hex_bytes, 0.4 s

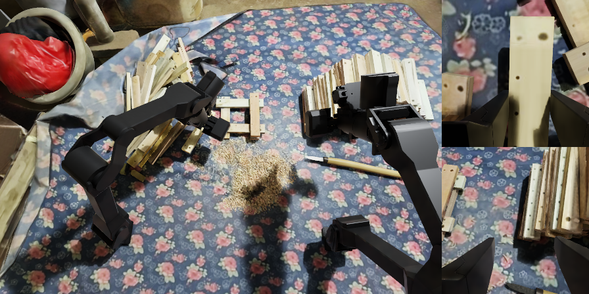R 276 579 323, -9 79 61, 99 0 14, 45. L -72 732 378, 5 97 25, 88 7 -47, 26. Camera 781, -1 93 38, 100 1 0

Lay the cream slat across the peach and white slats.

8008008008008008007A6BEE99587B93B7AB330FFF
